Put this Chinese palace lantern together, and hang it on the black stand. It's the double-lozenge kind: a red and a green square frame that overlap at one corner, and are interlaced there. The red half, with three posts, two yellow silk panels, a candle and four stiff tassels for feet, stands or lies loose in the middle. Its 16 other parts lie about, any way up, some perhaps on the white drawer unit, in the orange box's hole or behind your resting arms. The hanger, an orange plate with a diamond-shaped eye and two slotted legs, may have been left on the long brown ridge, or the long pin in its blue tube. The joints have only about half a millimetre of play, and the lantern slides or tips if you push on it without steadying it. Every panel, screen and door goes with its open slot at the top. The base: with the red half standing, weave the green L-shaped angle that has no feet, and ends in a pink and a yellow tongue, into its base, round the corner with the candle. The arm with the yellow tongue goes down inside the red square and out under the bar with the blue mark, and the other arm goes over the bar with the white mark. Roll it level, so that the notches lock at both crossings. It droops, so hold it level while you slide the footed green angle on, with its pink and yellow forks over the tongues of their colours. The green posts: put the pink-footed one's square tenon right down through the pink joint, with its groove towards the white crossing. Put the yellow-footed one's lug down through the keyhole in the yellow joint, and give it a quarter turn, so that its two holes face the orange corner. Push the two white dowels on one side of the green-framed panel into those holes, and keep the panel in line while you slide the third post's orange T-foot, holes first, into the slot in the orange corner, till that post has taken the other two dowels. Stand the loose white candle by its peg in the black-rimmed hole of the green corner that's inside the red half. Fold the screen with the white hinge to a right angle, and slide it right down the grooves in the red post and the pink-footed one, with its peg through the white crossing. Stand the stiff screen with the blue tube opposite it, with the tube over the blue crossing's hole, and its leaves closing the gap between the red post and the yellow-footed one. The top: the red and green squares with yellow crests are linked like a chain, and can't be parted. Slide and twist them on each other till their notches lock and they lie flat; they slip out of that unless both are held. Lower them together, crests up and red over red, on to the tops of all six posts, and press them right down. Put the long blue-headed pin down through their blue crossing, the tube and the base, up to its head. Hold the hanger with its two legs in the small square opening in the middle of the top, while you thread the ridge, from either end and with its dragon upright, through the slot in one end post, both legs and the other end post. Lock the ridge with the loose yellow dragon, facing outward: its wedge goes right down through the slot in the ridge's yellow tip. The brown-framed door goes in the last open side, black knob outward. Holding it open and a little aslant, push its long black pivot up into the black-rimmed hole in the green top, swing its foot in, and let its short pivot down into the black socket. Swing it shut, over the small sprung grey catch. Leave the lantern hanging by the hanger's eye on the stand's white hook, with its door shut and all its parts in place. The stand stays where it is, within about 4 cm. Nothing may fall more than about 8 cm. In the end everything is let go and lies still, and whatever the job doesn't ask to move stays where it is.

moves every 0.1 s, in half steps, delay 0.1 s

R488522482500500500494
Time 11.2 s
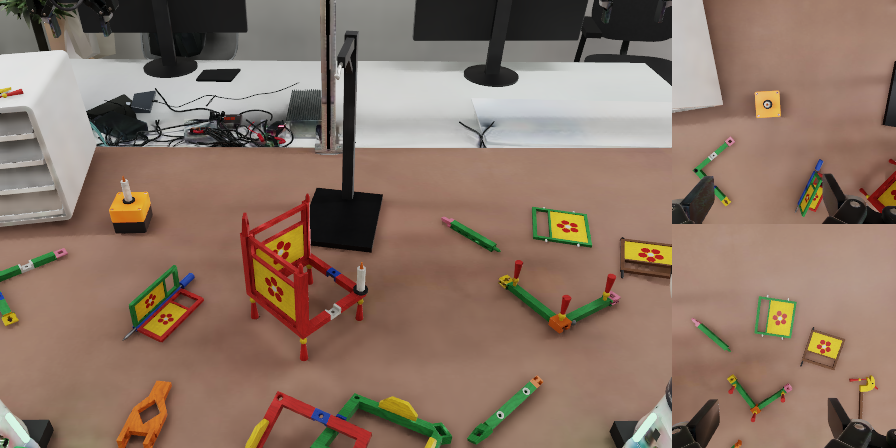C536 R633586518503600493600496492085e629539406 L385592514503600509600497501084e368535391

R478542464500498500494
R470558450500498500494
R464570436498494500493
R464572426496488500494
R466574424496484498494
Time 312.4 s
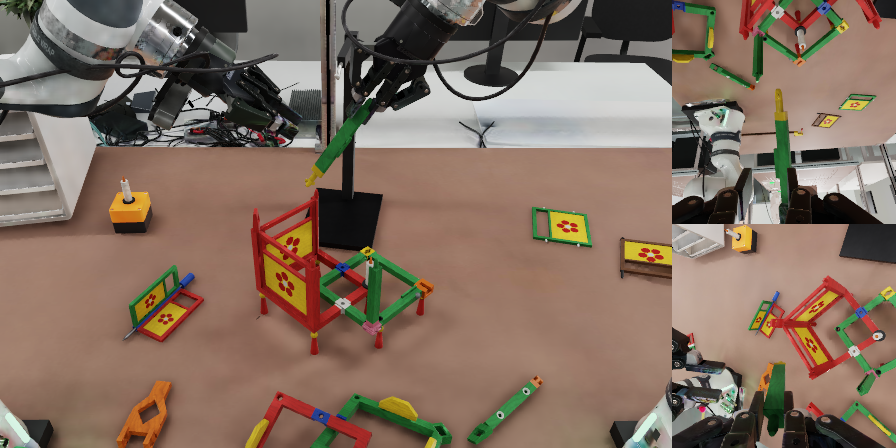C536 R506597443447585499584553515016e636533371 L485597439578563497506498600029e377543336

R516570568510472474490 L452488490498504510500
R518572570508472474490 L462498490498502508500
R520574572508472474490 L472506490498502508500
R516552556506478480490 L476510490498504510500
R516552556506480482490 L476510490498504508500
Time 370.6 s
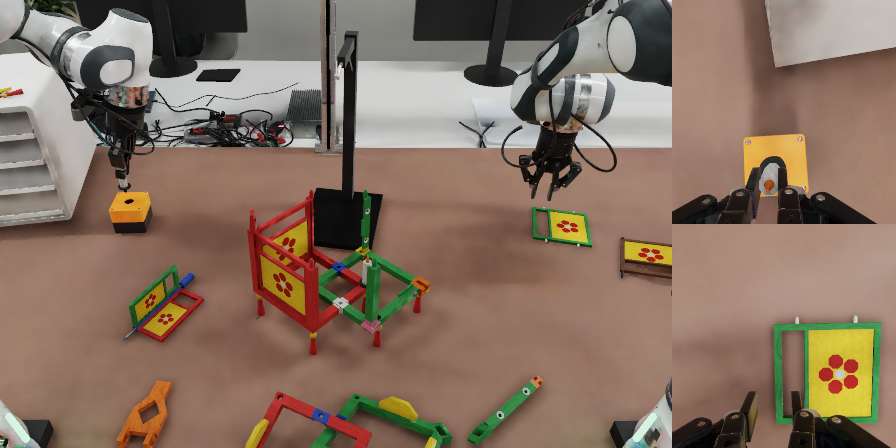C536 R618688530500600501597501475028e611557430 L381672528473596499499501600014e360554427

hold
L502502502
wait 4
L502462498
L504422498
L510378494
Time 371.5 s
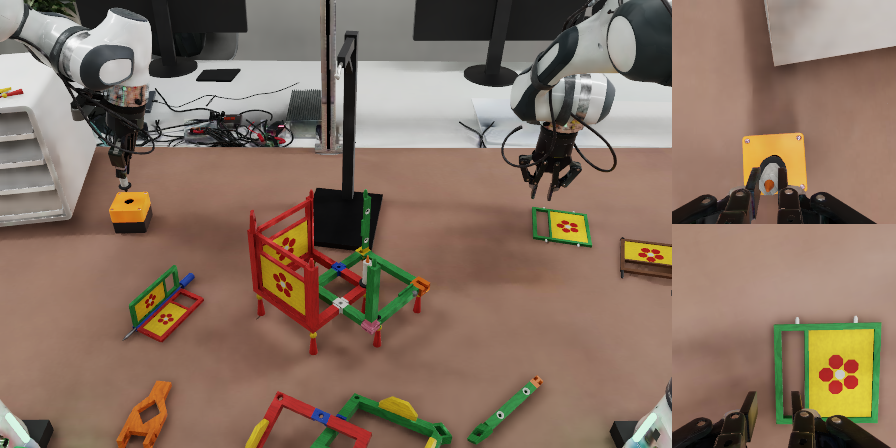C536 R618688530500600501597501476028e611557430 L381671529475597499499500600014e360553426

L508346488
L514332480
L520332472
L528340466
L534350464
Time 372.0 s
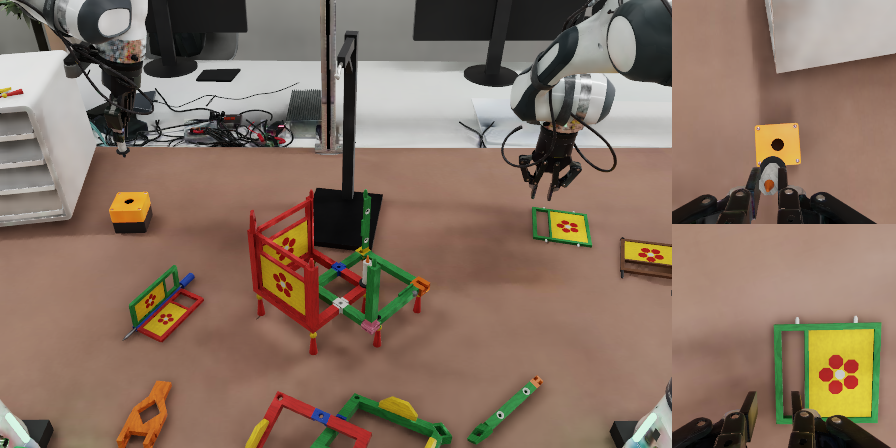C536 R618688530500600501597501476028e611557430 L386646527475597500499499600014e364546417

L542356460
L550362458
L560366452496502502490
L566370448496504502490
L574376444498506502490
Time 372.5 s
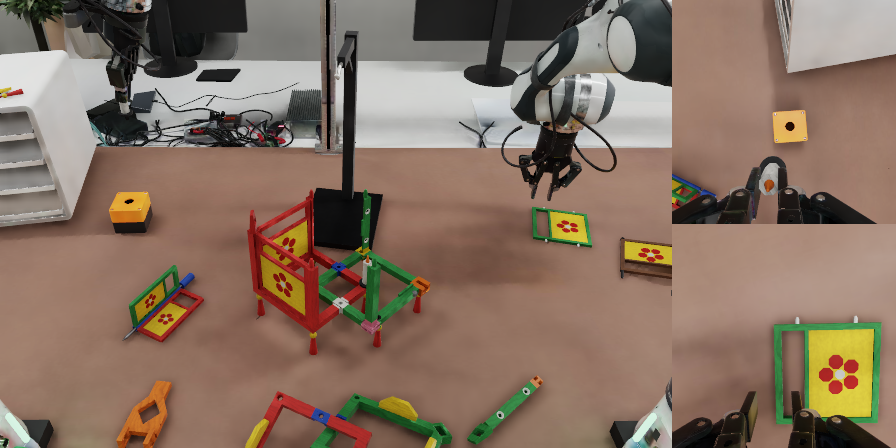C536 R618688530500600501597501476028e611557430 L395621520475597500500500600014e368540408

L578382440498506502490
L584392434498506502490
L588398430498506502490
L584418434
L578432440498502502490
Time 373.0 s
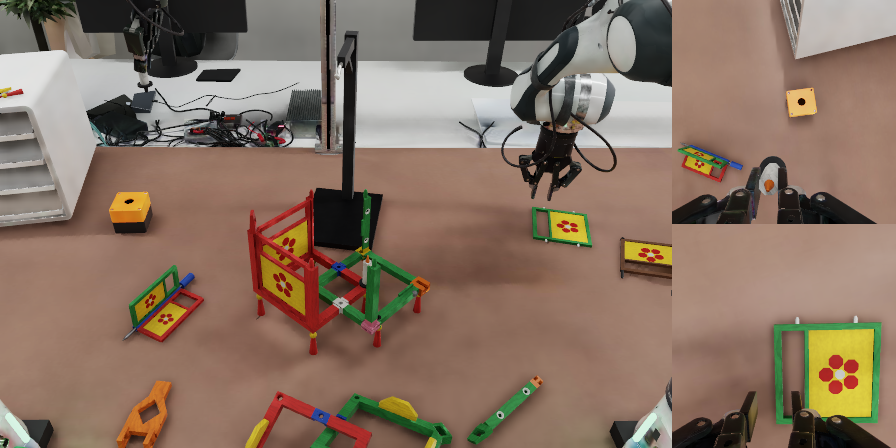C536 R618688530500600501597501476028e611557430 L412602508475597501507500600014e373538401

L572446444
L570458446498498502490
L570466446500498502490
L572470444
L574476442500498500490
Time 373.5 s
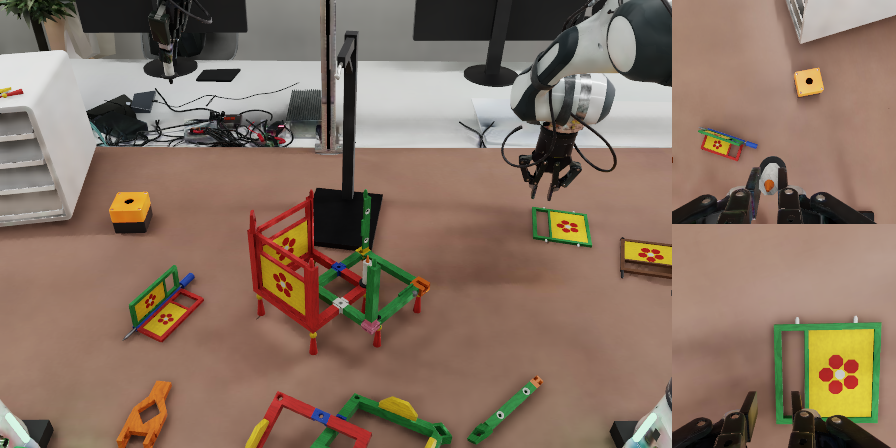C536 R618688530500600501597501476028e611557430 L427594498474597502512501599014e377538399

L574482442
L572486442500498502490
L570494442
L570504444498498502490
L572512446
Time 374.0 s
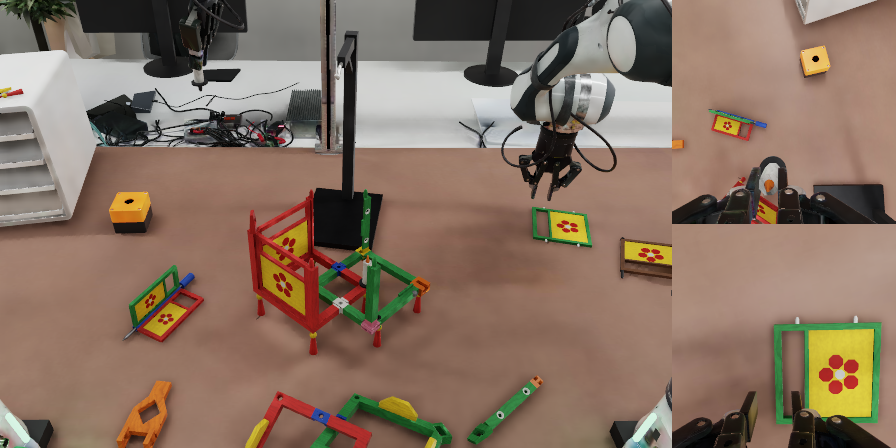C536 R618688530500600501597501476028e611557430 L443593487475597504516501599014e379538397

L570524448498498502490
L570536450
L568544452498498502490
L568552456
L566556462502498502490
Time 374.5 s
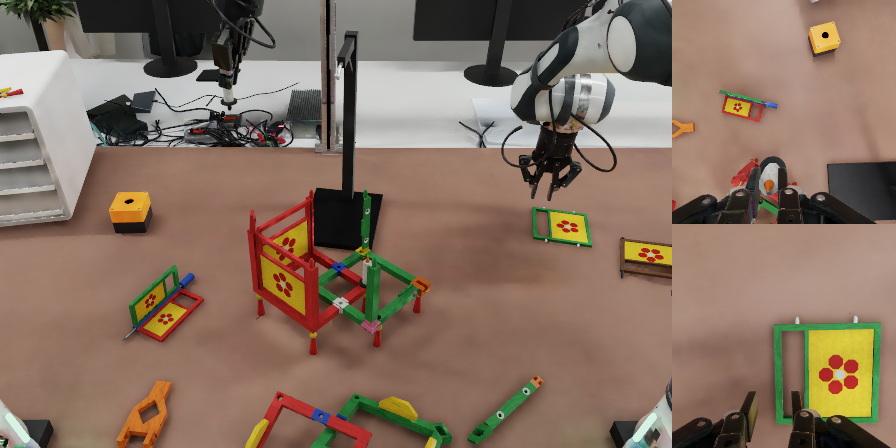C536 R618688530500600501597501476028e611557430 L457598476475597503519502598014e382538398

L566560464502498502490
L562564468504500502490
L558568472
L554572476506500502490
L550576480506500504490
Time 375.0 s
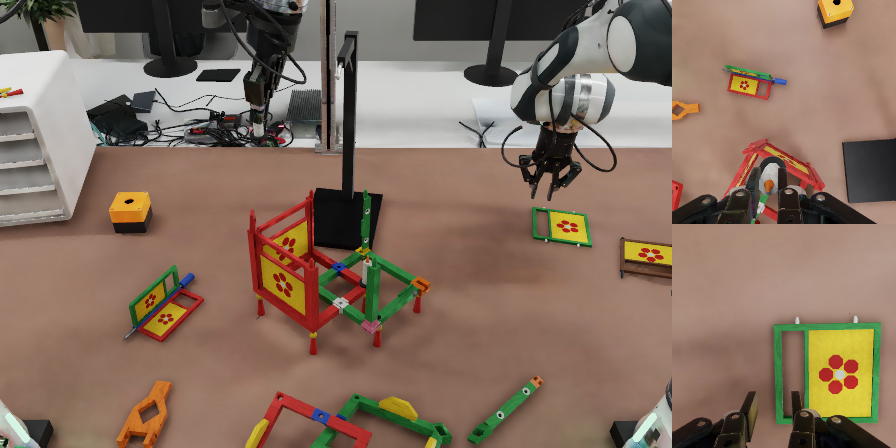C536 R618688530500600501597501476028e611557430 L469609467476597501522505597014e385540400

L546580484508500504490
L546582488508500506490
L542586490510498506490
L542588492510498506490
L540590494510498504490
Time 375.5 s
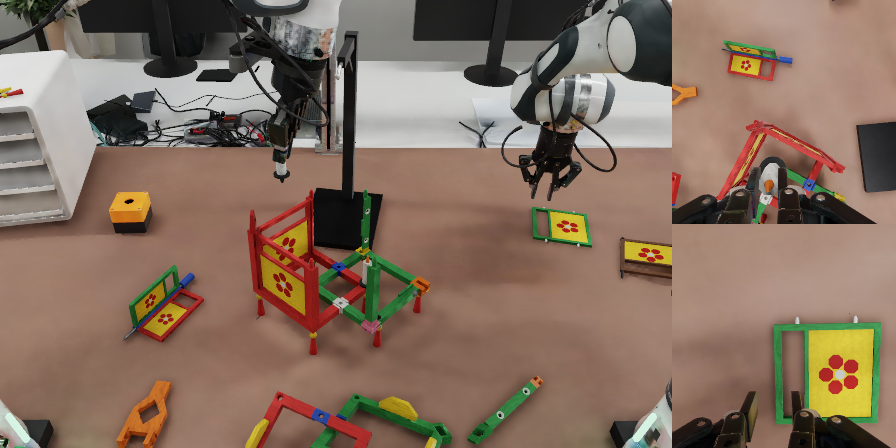C536 R618688530500600501597501476028e611557430 L478624460477597500524506597014e388542404

L536592498510496504490
L532594500510496504490
L528596502510496504490
L526598504510496504490
L522600506510496504490
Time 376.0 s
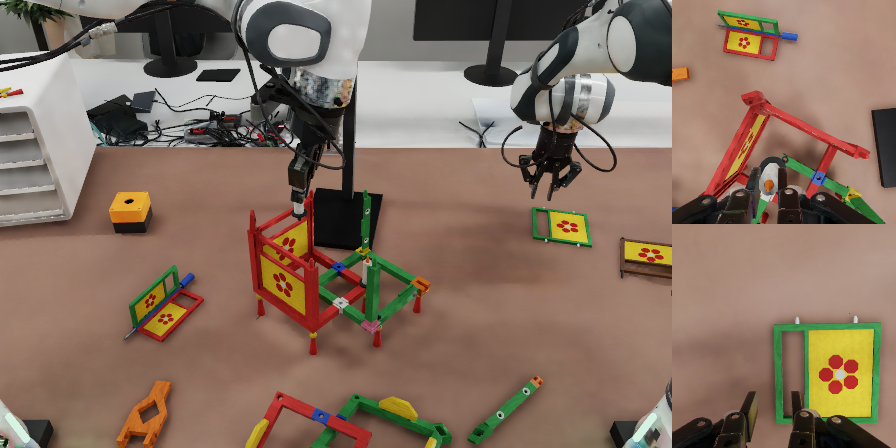C536 R618688530500600501597501476028e611557430 L485640455477597500524506597014e392546409

L522602506512498504490
L518602508512498504490e542530518
L516596510512498504490e542528514
L512584512512498506490
L508568514512498506490
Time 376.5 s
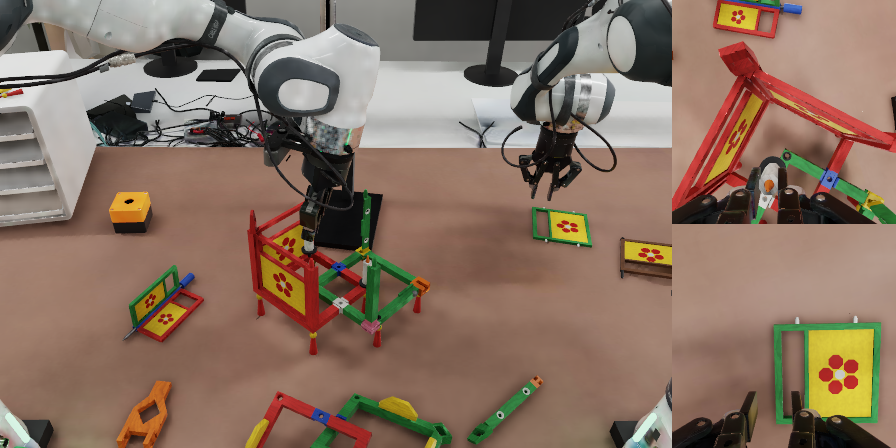C536 R618688530500600501597501476028e611557430 L488658453477597499524507597014e396550414

L506556516512498504490
L504546520512498504490
L500534520512498504490e522508492
L500528520512498504490e524504488
L500526518512498504490
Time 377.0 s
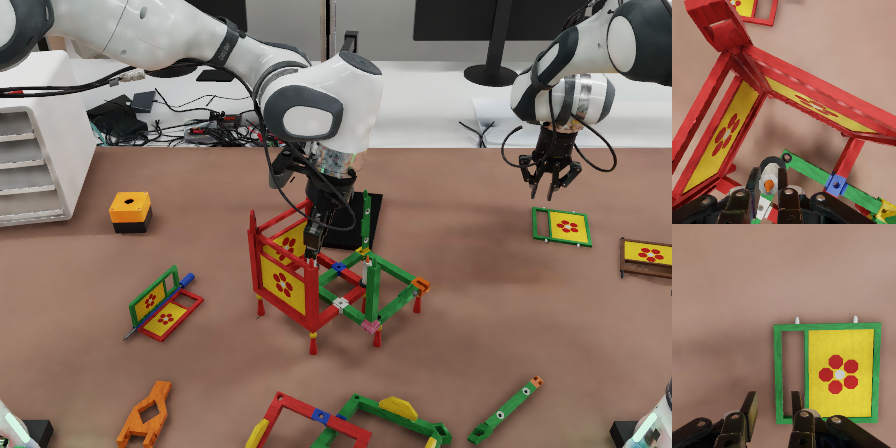C536 R618688530500600501597501476028e611557430 L489667453476597499524506597014e400554416

L500522510510498504490
L500522508508498504490
L500524508508498502490
L500526510508498502490e520504488
L500524510508498502490e520502486
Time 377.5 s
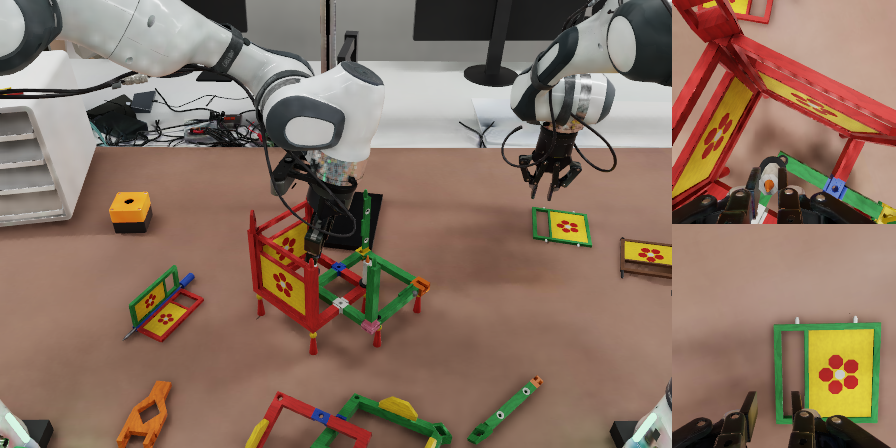C536 R618688530500600501597501476028e611557430 L490670454476597501524505597014e402554415

L500516508508498504490
L500508502506498502490
hold
hold
L498502504
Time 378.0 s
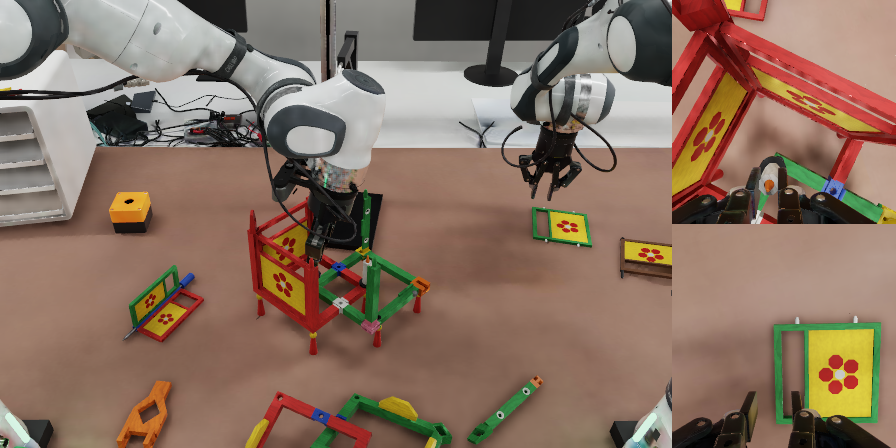C536 R618688530500600501597501476028e611557430 L490673454476597503525503597014e403554414

hold
hold
L500496498
L500496498
L498494500
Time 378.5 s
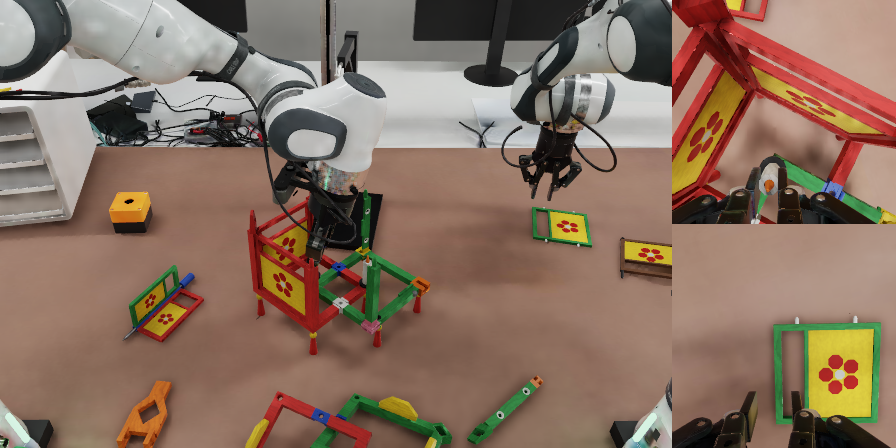C536 R618688530500600501597501476028e611557430 L490674454475597504523502597014e404555414

L498496502
L496496502
hold
hold
hold
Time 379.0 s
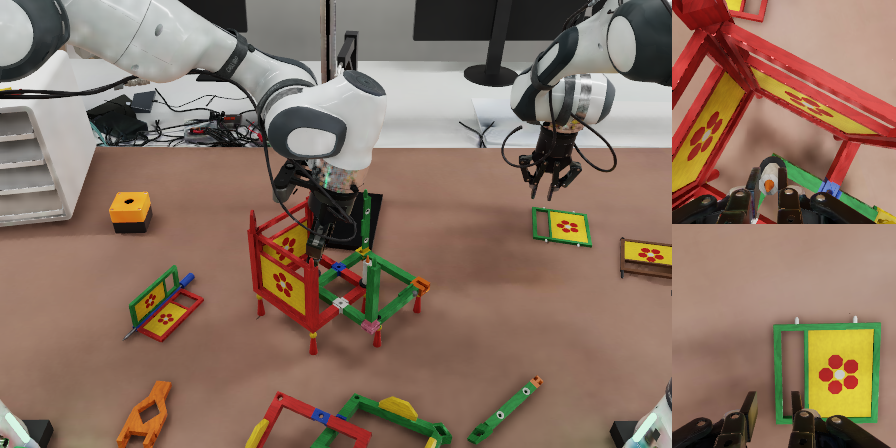C536 R618688530500600501597501476028e611557430 L490673455475597505523501597014e404554413

L496502498
L496504498
L496506500
L498508502498500502490
L498510504
L498510504
L500512502e512504494
L502512502e512504494
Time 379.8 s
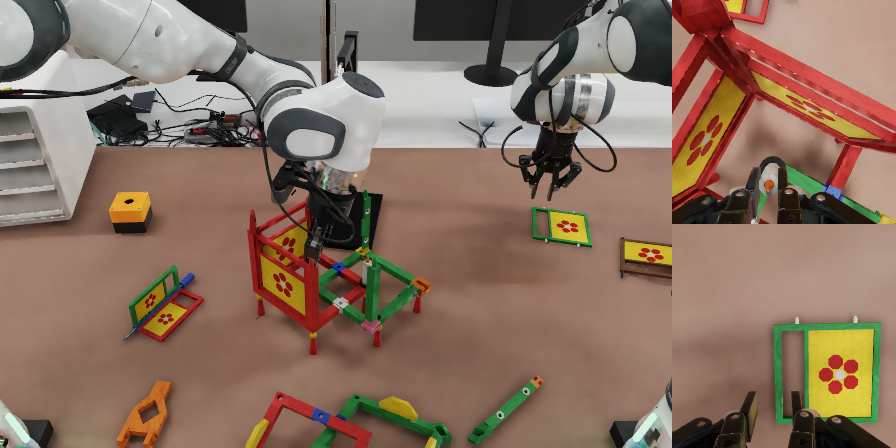C536 R618688530500600501597501476028e611557430 L489674455475597504522502597014e404554413

L504510502
L506504502
L508500502
L508500504
L506500504
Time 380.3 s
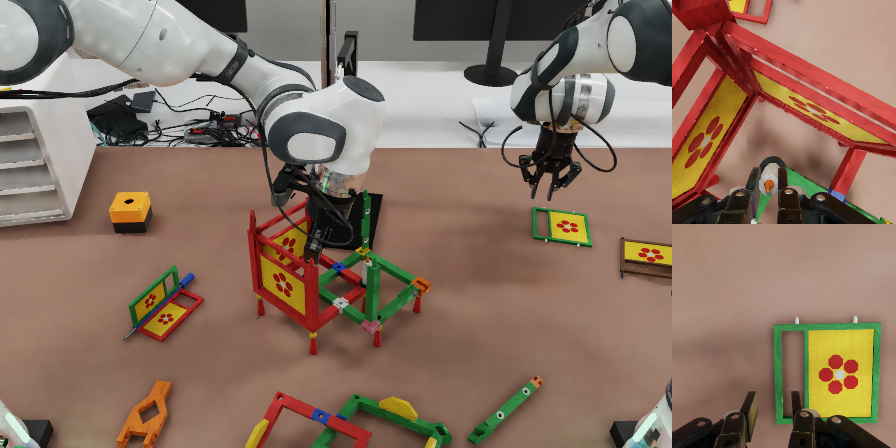C536 R618688530500600501597501476028e611557430 L488675455474596504522502598014e405554413

L504500502
L504500502
L504500500
hold
hold
